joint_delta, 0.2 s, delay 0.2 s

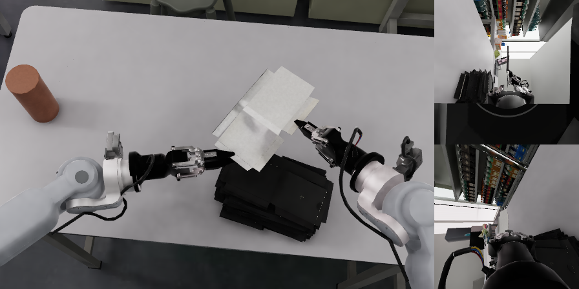R joints -44 34 10 107 147 -22 34, 569 -157 190, 61 67 -43, -22 -38 -90, 1. L joints 30 -40 26 -98 -138 33 12, 477 -31 187, 25 -97 2, 1 2 100, 35. Camera 141 -54 1117, 36 5 -93, 14 -99 0

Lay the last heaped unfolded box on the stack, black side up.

R500500500500500500500499 L459486552506490472505465
